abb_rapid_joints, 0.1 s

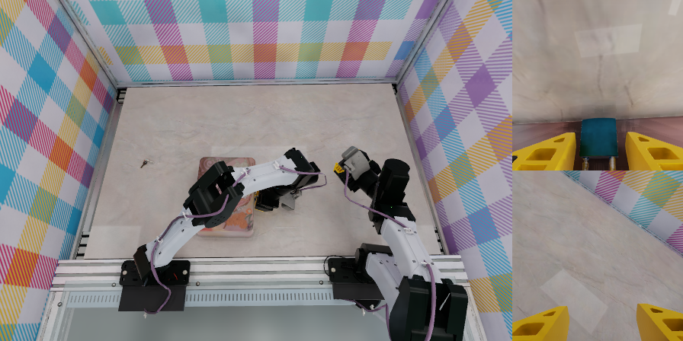R joints -7 51 17 9 -30 -38, 295 -262 154, 84 38 -38, 52 -76 39, 44. L joints -60 141 114 -87 -16 33, 225 -3 30, 6 47 -88, -99 13 0, 33. Camera -121 -3 913, 45 1 -89, -1 -100 -1
T_ROB_R: MoveAbsJ [-6.7,50.8,16.8,8.7,-29.6,-38.1], vmax, fine, tool0;
T_ROB_R: g_MoveTo 43.7;
T_ROB_L: MoveAbsJ [-60.4,140.7,114.2,-86.8,-16.3,33.3], vmax, fine, tool0;
T_ROB_L: g_MoveTo 33.3;

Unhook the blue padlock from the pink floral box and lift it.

T_ROB_R: g_MoveTo 45.1;
T_ROB_L: MoveAbsJ [-60.4,140.1,114.2,-87.3,-16.4,33.4], vmax, fine, tool0;
T_ROB_L: g_MoveTo 33.0;
